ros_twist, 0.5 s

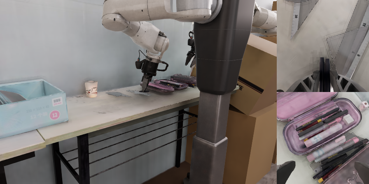R 281 -283 142, 28 37 -89, 80 -60 0, 82. L 336 67 33, 22 13 -97, 48 -88 -1, 13. Camera -405 869 315, 68 -69 -26, -71 -70 1

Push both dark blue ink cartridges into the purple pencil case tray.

right_twist: {linear: {x: 0.000, y: 0.000, z: 0.000}, angular: {x: 0.00, y: 0.00, z: 0.00}}
right_gripper: {position: 0.082}
left_twist: {linear: {x: 0.006, y: -0.020, z: 0.037}, angular: {x: -0.02, y: 0.00, z: -0.06}}
left_gripper: {position: 0.007}
